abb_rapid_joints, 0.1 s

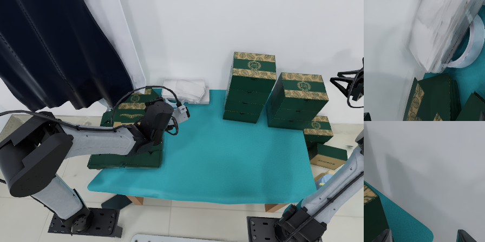R joints -42 131 114 -51 -71 -66, 472 -523 188, 72 62 -30, 65 -76 -2, 41. L joints -44 98 45 21 -38 49, 378 84 122, 91 -2 -41, -40 -33 -86, 71. Camera -84 -34 738, 54 6 -84, 6 -100 -4
T_ROB_R: MoveAbsJ [-42.1,131.3,113.7,-50.9,-71.1,-66.4], vmax, fine, tool0;
T_ROB_R: g_MoveTo 40.8;
T_ROB_L: MoveAbsJ [-44.3,97.8,45.3,20.6,-38.4,49.0], vmax, fine, tool0;
T_ROB_L: g_MoveTo 71.0;

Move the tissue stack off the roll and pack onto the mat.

T_ROB_R: MoveAbsJ [-42.2,131.8,114.2,-50.9,-71.4,-66.3], vmax, fine, tool0;
T_ROB_R: g_MoveTo 40.2;
T_ROB_L: MoveAbsJ [-45.3,106.2,46.1,30.5,-38.6,61.1], vmax, fine, tool0;
T_ROB_L: g_MoveTo 70.2;
